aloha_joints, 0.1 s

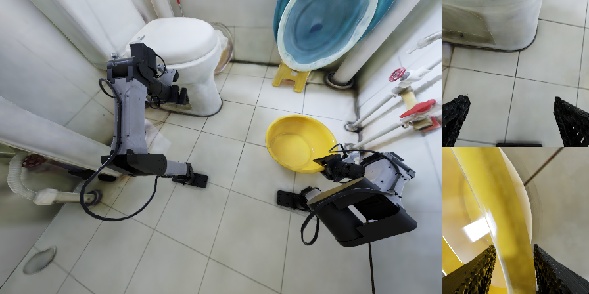R joints -48 66 39 -64 -33 0, 173 -334 86, 40 37 -84, -63 -55 -55, 44. L joints 13 77 100 -84 7 10, 279 327 311, 48 -1 -87, 2 -100 2, 94. Camera -92 -2 709, 40 20 -89, 22 -97 -12
[0.225, 1.352, 1.742, -1.462, 0.123, 0.166, 1.00, -0.836, 1.145, 0.685, -1.121, -0.577, -0.003, 0.47]

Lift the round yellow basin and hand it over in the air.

[0.225, 1.352, 1.742, -1.462, 0.123, 0.166, 1.00, -0.842, 1.144, 0.685, -1.126, -0.576, -0.010, 0.00]
